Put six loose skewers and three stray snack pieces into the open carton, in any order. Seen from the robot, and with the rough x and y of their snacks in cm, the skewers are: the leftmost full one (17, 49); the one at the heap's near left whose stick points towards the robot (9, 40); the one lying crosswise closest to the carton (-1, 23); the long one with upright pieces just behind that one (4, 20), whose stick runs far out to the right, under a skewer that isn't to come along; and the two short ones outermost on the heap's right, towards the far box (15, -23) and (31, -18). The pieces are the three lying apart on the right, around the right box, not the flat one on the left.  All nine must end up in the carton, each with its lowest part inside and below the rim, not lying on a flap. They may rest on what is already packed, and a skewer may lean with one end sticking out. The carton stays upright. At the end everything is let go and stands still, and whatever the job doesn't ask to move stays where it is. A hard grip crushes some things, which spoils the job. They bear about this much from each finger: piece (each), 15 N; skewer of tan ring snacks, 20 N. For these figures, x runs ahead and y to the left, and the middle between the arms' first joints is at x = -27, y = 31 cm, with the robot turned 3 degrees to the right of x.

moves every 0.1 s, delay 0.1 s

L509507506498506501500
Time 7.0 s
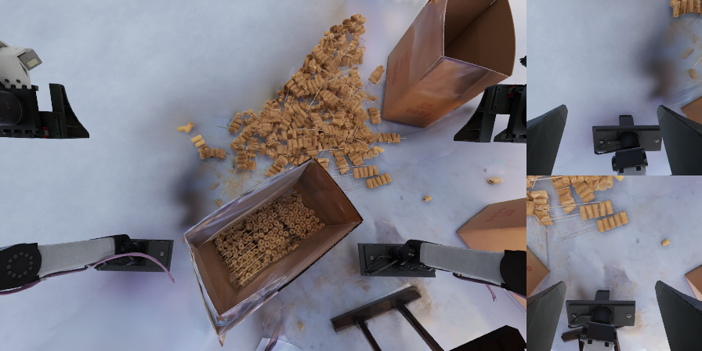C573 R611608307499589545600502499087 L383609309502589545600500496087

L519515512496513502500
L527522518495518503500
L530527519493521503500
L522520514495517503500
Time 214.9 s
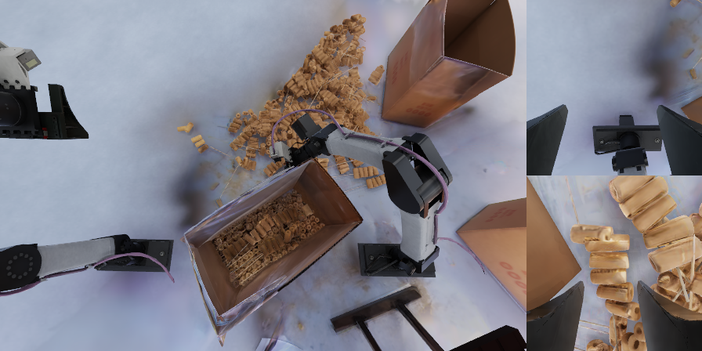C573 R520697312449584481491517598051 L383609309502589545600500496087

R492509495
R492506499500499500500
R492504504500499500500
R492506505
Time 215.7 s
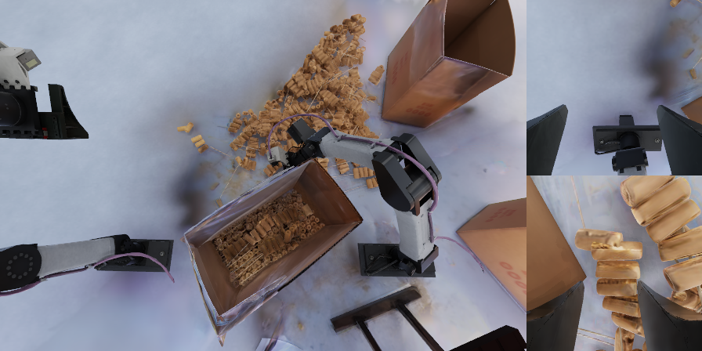C573 R518702310452585477490520597051 L383609309502589545600500496087

R491513500
R493510502
R494511503
R494511503
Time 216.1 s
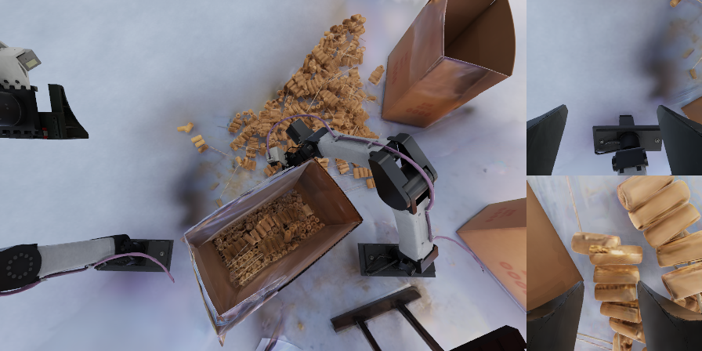C573 R518703310452585477490521597051 L383609309502589545600500496087

R495511502
R495511502
R495511502
R495511502
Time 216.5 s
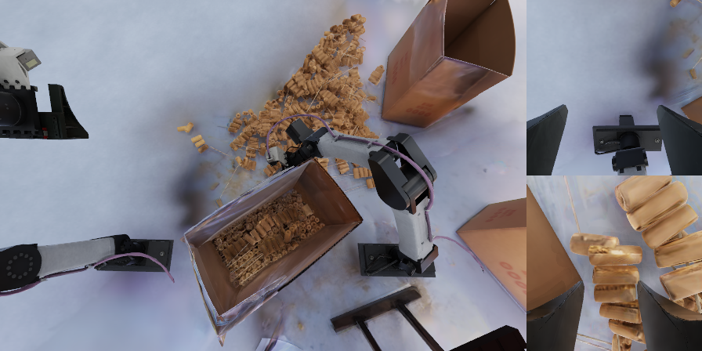C573 R518703310452585477490520597051 L383609309502589545600500496087

R495511502
R495511502
R495511502
R495511501
R495510501
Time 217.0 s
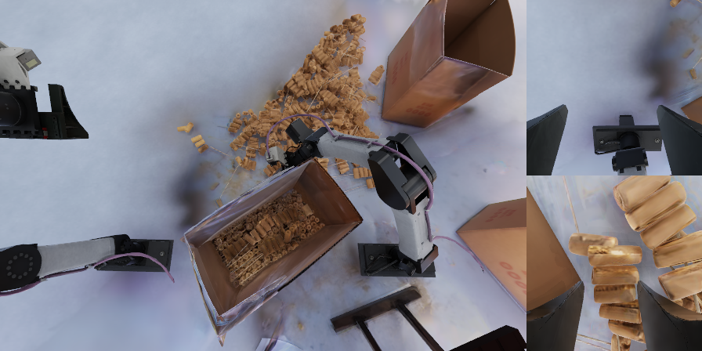C573 R518703310452585477490520597051 L383609309502589545600500496087

R495510501
R495510501
R495510501
R499501501500500501500
R503491501501501501500
R505488503501502506500
R508485505501504512500
R508481505501505517500
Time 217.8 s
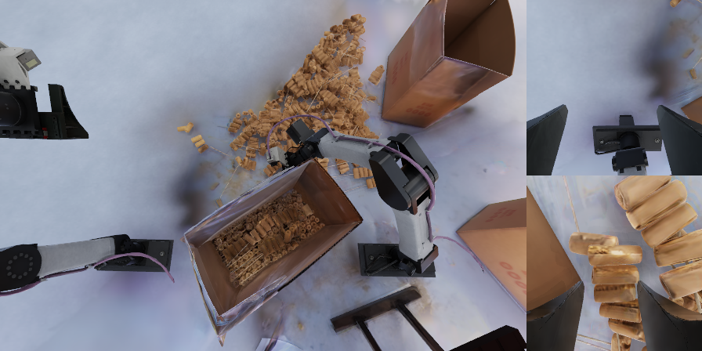C573 R518704310450584478490519598051 L383609309502589545600500496087

R507476508500505519500
R506476508500504513500
R503479509501503509500
R497480509503502506500
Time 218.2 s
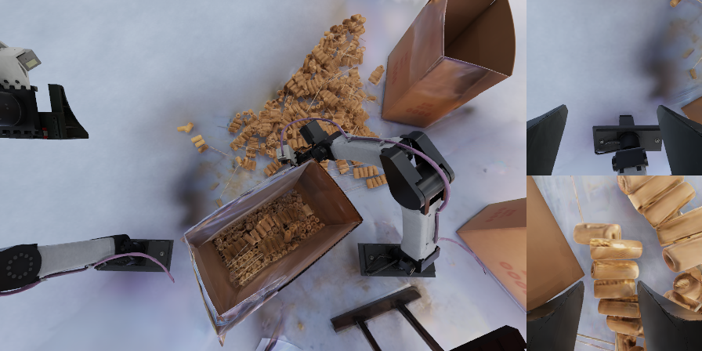C573 R521703310439576479491520598051 L383609309502589545600500496087

R496481509503501505500
R496481509503501505500
R496481509503501505500
R496483508503501504500
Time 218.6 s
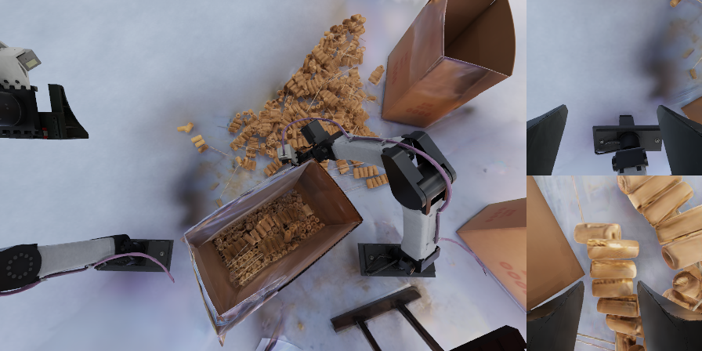C573 R521702310438575479491520598051 L383609309502589545600500496087

R497487506502501503500
R498494503
R499499501
hold
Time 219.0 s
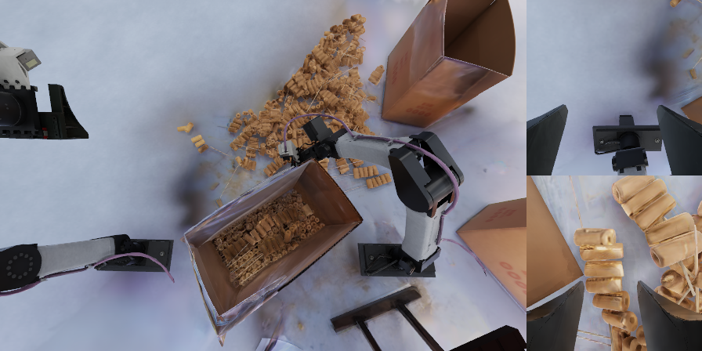C573 R520698312435574481492517598051 L383609309502589545600500496087

hold
hold
R500502498499498498505
R500504496497496495505
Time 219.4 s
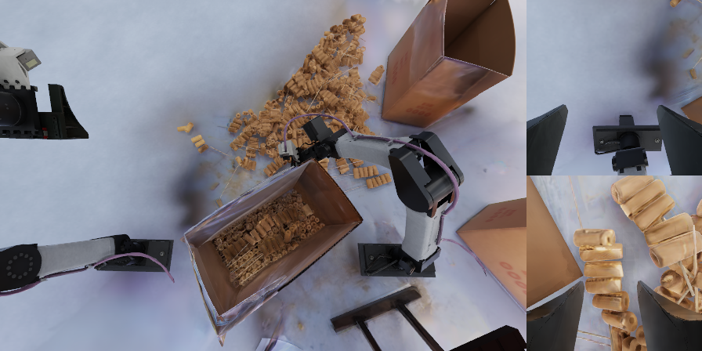C573 R520698312435574481492518598052 L383609309502589545600500496087

R499505497496495494500
R496507500498494494500
R497513501499495495500
R499516497499495495500
